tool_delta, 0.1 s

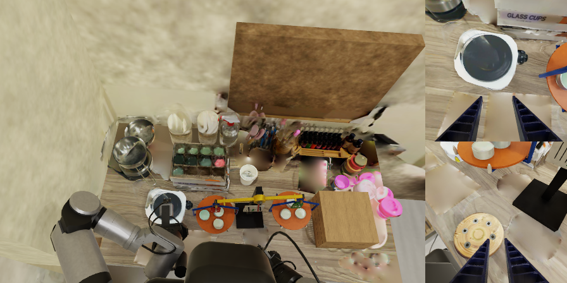R 171 1237 198, -53 62 58, 73 -1 68, 24. L -121 1170 289, -4 82 58, 100 0 7, 46. Camera 1301, 2 88 48, 100 -2 0

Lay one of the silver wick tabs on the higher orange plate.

R497496502503498499499 L500500500500500500501
